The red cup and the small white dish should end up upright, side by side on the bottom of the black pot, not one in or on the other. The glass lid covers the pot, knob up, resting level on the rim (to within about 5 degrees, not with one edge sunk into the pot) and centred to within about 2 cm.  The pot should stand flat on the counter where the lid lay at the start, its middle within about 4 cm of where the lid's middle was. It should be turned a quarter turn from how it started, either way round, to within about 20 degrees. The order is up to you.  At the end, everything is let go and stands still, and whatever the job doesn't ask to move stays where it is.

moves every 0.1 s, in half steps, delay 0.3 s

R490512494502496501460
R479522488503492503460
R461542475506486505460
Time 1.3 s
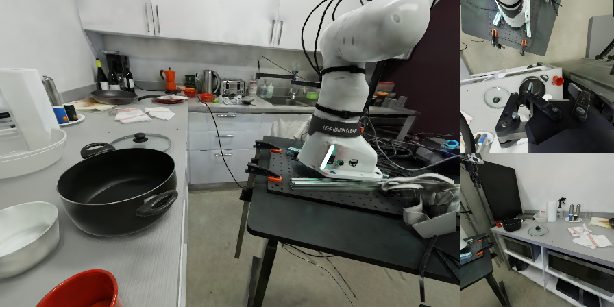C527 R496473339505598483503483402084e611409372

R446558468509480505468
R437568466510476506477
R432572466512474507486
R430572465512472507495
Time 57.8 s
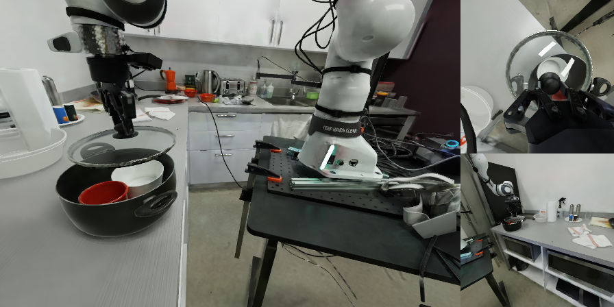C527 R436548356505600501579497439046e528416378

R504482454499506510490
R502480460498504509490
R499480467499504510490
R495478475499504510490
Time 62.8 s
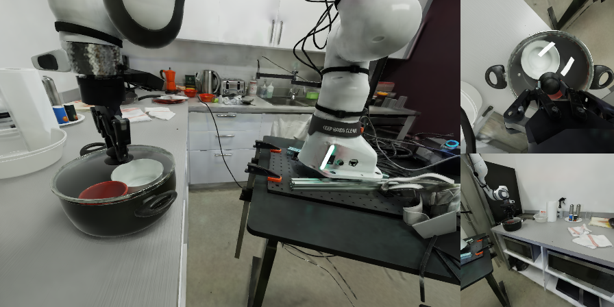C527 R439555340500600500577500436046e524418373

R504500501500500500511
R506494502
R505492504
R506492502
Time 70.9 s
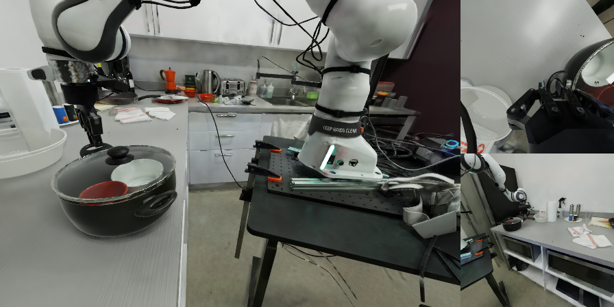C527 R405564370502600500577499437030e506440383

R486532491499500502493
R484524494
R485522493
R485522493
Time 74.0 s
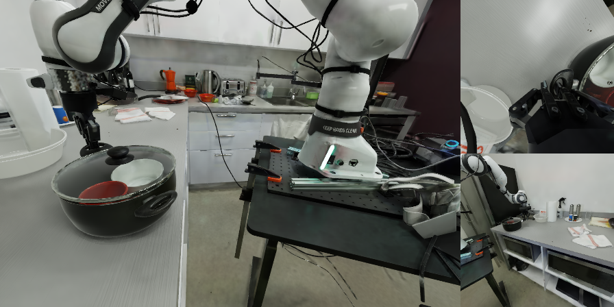C527 R403569369500600500578500437020e504443383

hold
R500500497500500500480
R500500497500500500480
R500500497500500500483
R497500500500500500487
R497500500500500500487
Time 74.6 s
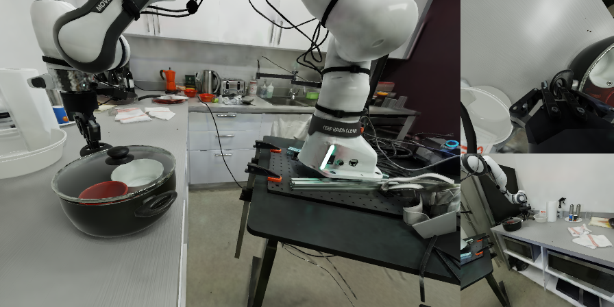C527 R403569369500600500577500437016e504443383

R497500500500500500487
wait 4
R497498500
R497496500
R497494500
R497490500
R499486507500502500490
R500480516500506500490
R501476533500512500490
R503472552500516500490
R506470578502524501490
R507468595502528501490
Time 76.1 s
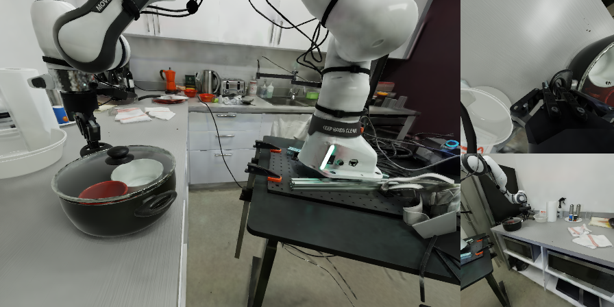C527 R403569370501600500577499436014e504443383

R511468606503532503490
R512468607503534503490
R510470584502528504490
R511472580502530504490
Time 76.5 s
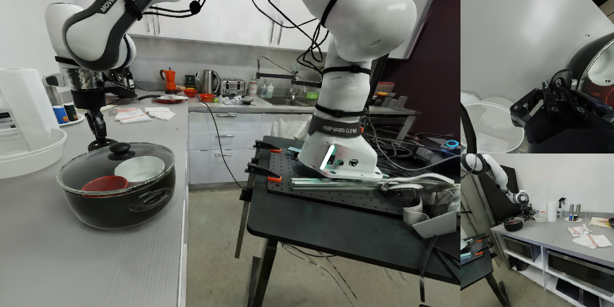C527 R404569379502600499568498427013e505442386

R513474578502532504490
R509474565501528506490
R509474573501532506490
R511474580501536506490
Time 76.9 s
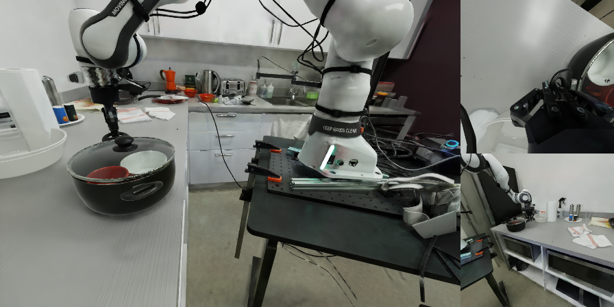C527 R407568393503600500557499418013e506441390

R507474566501530506490
R509474573501532508490
R511474577501536508490
R507474560501528508490
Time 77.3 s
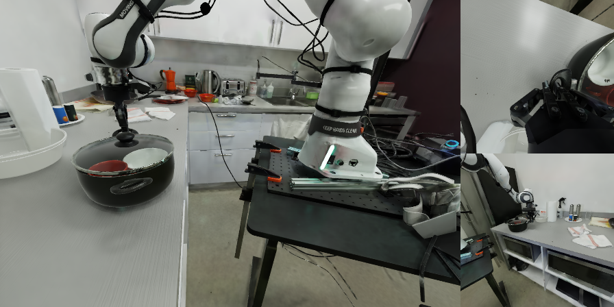C527 R410568404504600500543498410013e508440392

R512474567502532507490
R515474572502536507490
R521474580502542507490
R523474587504546508490
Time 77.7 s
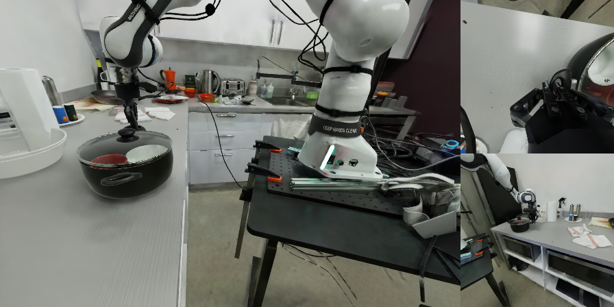C527 R414568414504600499530498405013e509439395

R525474589504546508490
R528476586504548508490
R528476578502548507490
R529476574502548507490
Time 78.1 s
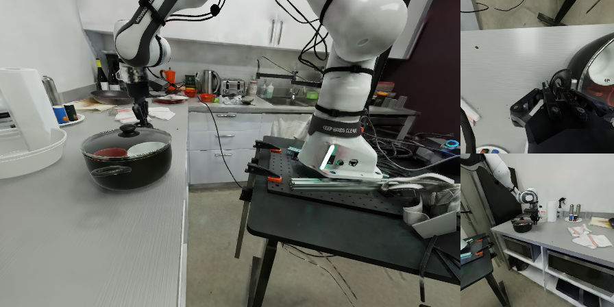C527 R418568425504600499511499401013e511438398

R529476571504546508490
R529476568504546508490
R530476567504548508490
R530476564504548508490
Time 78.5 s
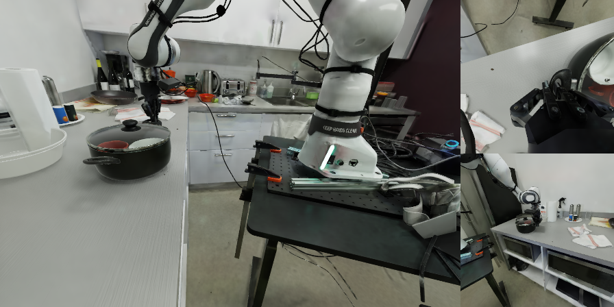C527 R425568437504600499489500401013e513437401

R530476561504548508490
R529476558504548508490
R528478554504548508490
R524478549502546507490
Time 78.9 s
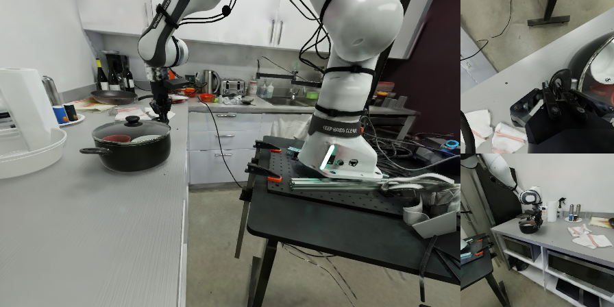C527 R431568447504600499467500405013e515436403

R516478537502536507490
R511478530504532508490
R507480526504528508490
R506480524504526508490
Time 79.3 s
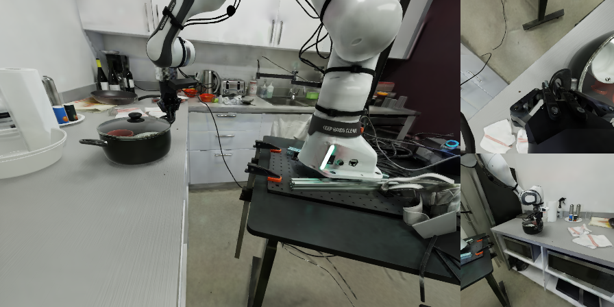C527 R437568454504600499448501414014e516435404

R500480518502520507490
R499480520502518507490
R499482520503518505490
R499484520505518507490
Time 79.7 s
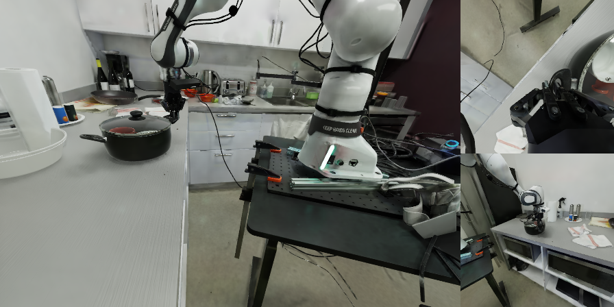C527 R440568457503600498439501421014e517434405

R497486519505516507490
R496488517505514507490
R494490513502512507490
R493492512502510507490
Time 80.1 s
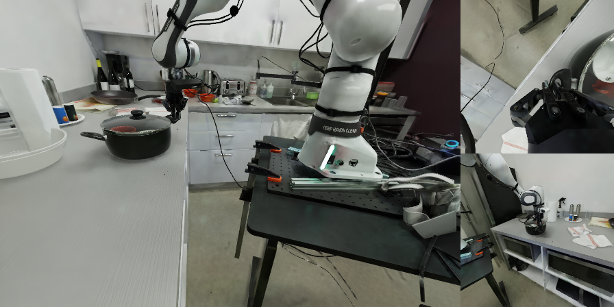C527 R441569458503600498434501424014e517434405

R493492512503508505490
R493492512503508505490
R491492511503508505490
R491492511503508505490
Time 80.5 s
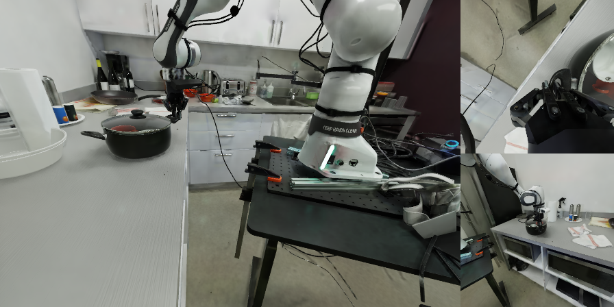C527 R441569459503600498433501426014e518434405

R491492511503506505490
R492492509503506505490
R494492508503504505490
R493494505
R496494502
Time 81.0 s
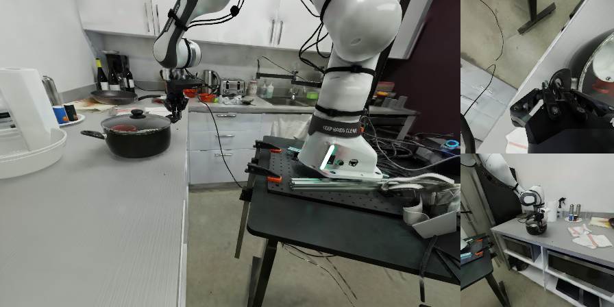C527 R441569459502600499431501427014e518434405

R498494499
R500494497
R500494497
R500496497
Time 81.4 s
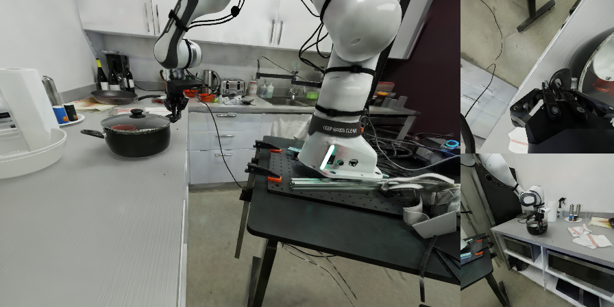C527 R441569460501600500430501429014e518434405

R500498497
hold
hold
hold
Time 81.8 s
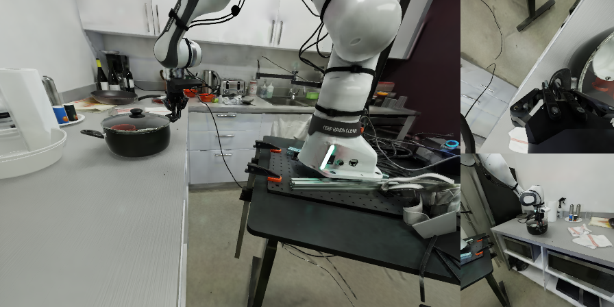C527 R440568461500600501430500429014e518434405

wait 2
R498504499
R497506500
R496508502
R496508502
R493508502
R493508502498498499514
R493508502498498499506
R493508502498498499506
R497514500
R504520495
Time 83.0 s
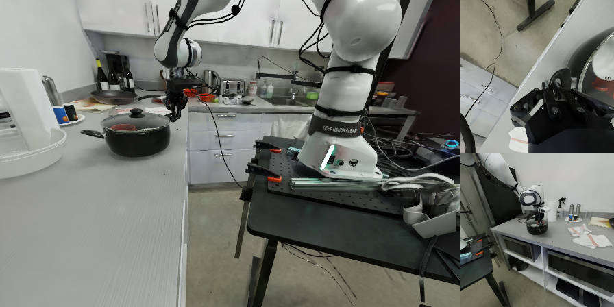C527 R440567461500600501430500429017e518433405

R507522495
R505522497
R503518500
R499512502
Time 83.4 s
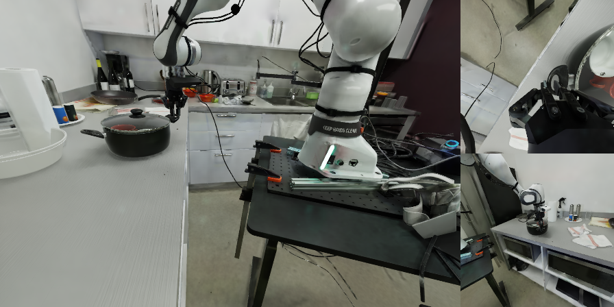C527 R439566461499600501430500429020e518433405

R496506502
R496500502
R496496502500496500500
R497494500500492500500
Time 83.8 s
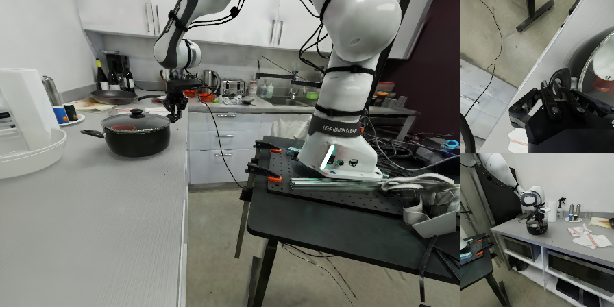C527 R440569461501600500430500429020e518435406

R497492500502486501500
R498490499502482501500
R498482499500482500500
R500474497500486500500
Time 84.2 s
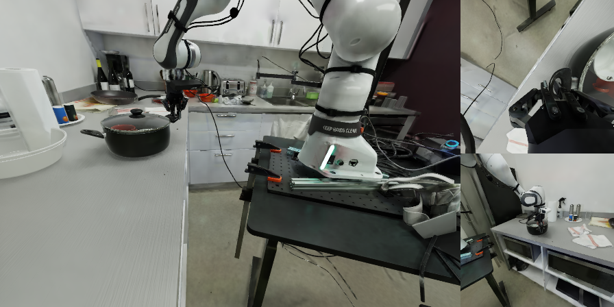C527 R440569461501600500432500427020e517435406

R500460497500490500500
R501450496502494501500
R502430494
R509416495
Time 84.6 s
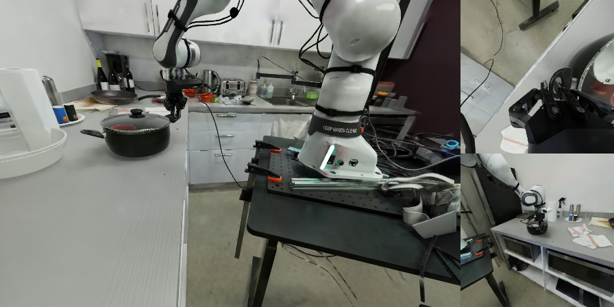C527 R439568462501600499437500422020e518435406

R514390496
R517370496
R519354495503498497540
R522346495503498497540
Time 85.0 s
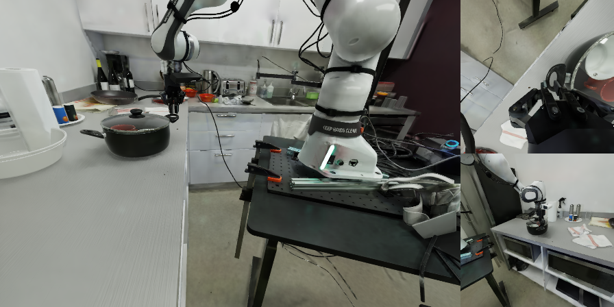C527 R437560461499600499438499421020e520432405

R524374496504500495540
R524404499505500497540
R524448499505500497540
R523478501505500497536
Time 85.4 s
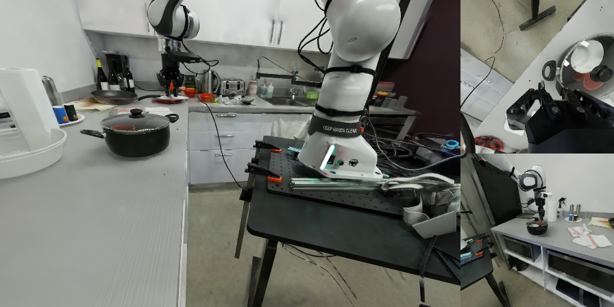C527 R436541461499600498439497421035e526424402

R522496502505502494528
R522500502505502494519
R522500502505502494511
R520498504505502497500
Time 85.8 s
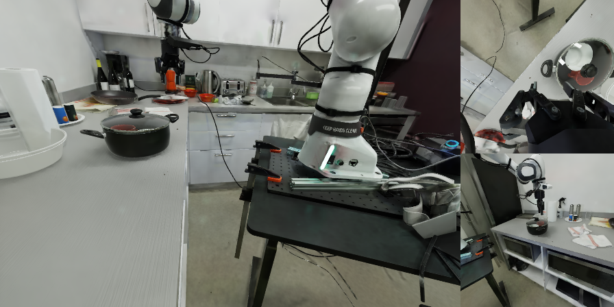C527 R437531461498600498439497421069e529420400

R517498501505502497500
R514498499
R508496496
R505494497
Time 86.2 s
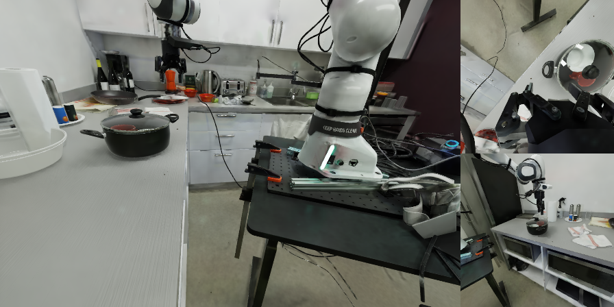C527 R438532461500600498440499420084e529420400

R501496498
hold
hold
R496502505
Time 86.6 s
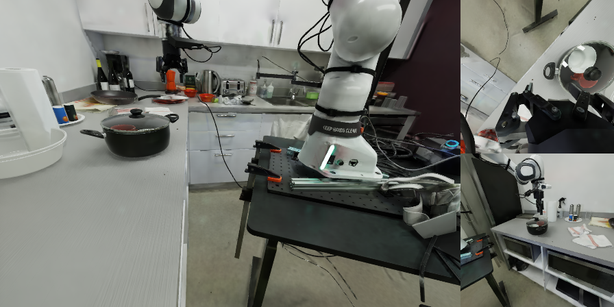C527 R440531461501600500439500421084e530420399

R495504503
R496502502
R496502502
hold
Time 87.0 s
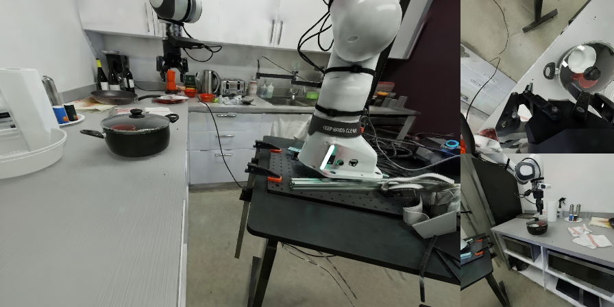C527 R440531461501600500439500421084e530419399

hold
hold
hold
hold
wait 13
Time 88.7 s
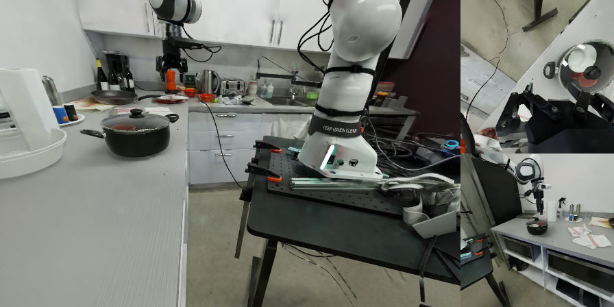C527 R439531461500600500439500421084e530419399

done
